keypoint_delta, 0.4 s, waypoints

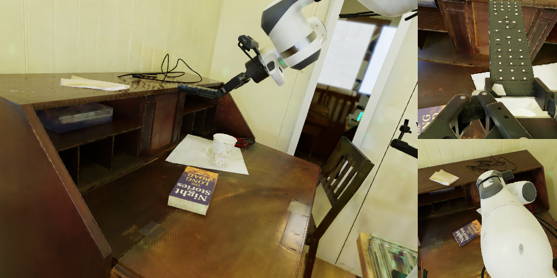R 70 148 885, -67 71 23, 33 1 94, 52. Camera 410, 6 34 94, 98 -19 0

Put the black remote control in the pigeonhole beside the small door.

R555565567515500540488498464
